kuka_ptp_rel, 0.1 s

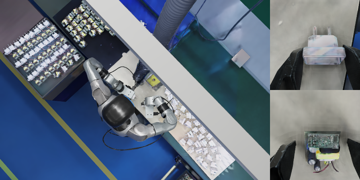R joints -69 -37 85 -8 -45 -57 62, 161 -77 15, -7 -7 -100, -73 68 0, 61. L joints -40 74 -90 -43 -41 21 9, 124 41 18, 18 -66 -73, -96 -26 1, 43. Camera 74 -35 1514, 6 6 -100, 72 -69 0

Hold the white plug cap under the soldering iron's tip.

R: GRIP(52.8)
L: PTP_REL {A1 -0.12, A2 0.06, A3 0.10, A4 0.29, A5 -0.20, A6 -0.18, A7 -0.53}
L: GRIP(70.3)
